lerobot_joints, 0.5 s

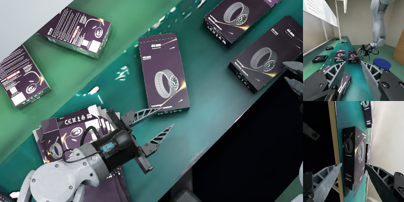R joints -75 3 -24 -102 1 7 -70, 157 -459 46, 87 -3 -49, 49 -3 87, 56. L joints 51 -49 -19 -104 -42 1 -40, 270 -124 199, -16 -97 -20, -99 16 0, 39. Camera 171 9 983, 18 -18 -97, -70 -71 0
{"right_j1.pos": -75.4, "right_j2.pos": 3.3, "right_j3.pos": -24.0, "right_j4.pos": -101.5, "right_j5.pos": 1.1, "right_j6.pos": 7.2, "right_j7.pos": -70.0, "right_grip.pos": 68, "left_j1.pos": 51.4, "left_j2.pos": -49.1, "left_j3.pos": -18.6, "left_j4.pos": -103.8, "left_j5.pos": -42.4, "left_j6.pos": 0.6, "left_j7.pos": -39.8, "left_grip.pos": 47}

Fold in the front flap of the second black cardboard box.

{"right_j1.pos": -78.6, "right_j2.pos": 21.5, "right_j3.pos": -23.1, "right_j4.pos": -115.8, "right_j5.pos": -5.7, "right_j6.pos": 4.6, "right_j7.pos": -70.0, "right_grip.pos": 68, "left_j1.pos": 51.4, "left_j2.pos": -49.1, "left_j3.pos": -18.6, "left_j4.pos": -103.8, "left_j5.pos": -42.4, "left_j6.pos": 0.6, "left_j7.pos": -39.8, "left_grip.pos": 48}
